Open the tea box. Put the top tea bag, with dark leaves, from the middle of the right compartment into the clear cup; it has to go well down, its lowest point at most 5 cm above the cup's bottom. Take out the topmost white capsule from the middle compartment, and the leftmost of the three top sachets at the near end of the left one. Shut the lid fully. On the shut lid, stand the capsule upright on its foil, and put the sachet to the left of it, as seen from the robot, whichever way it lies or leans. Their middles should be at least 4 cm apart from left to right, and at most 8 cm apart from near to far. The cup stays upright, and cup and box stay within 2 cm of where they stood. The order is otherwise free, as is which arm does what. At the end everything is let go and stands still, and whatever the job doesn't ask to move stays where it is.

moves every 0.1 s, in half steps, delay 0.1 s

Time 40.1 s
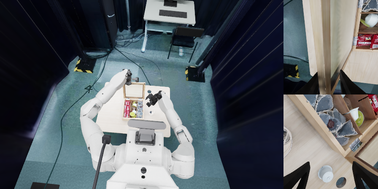C562 R519826393455589503427461556066e590792295 L471790429500599512497512401032e404752339

R454484486509480491494
R453480500510484493494
R440482502510482493495
R419486493508478494494e474488541
R414488491508476494494e473486543
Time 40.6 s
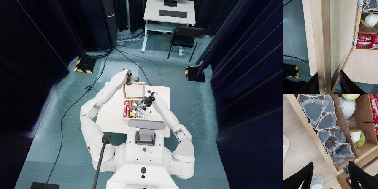C562 R509827388464593501415466541055e588791298 L471790429500599512497512401032e404752339

R426486501510478493494
R429482506510480493494
R420484499508480494494
R417488492508478494494e462482545
R418488494508478494494e463478546
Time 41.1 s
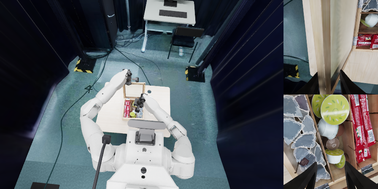C562 R488829382472596498406473521042e578789306 L471790429500599512497512401032e404752339

R424488501510480493494
R427488507510484493494
R427492498506484495494
R447490498504488498494e476478535
R465500507504494500494e489478531
